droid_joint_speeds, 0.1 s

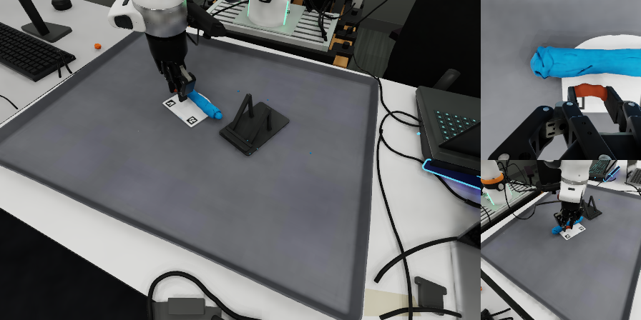R joints 40 28 -41 -124 19 141 9, 550 -26 35, -6 -10 -99, 39 91 -11, 36. Camera 903 304 414, -52 -23 -83, -43 90 2

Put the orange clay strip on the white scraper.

[-0.02, 0.03, 0.03, -0.01, 0.03, 0.04, -0.01, 1.00]
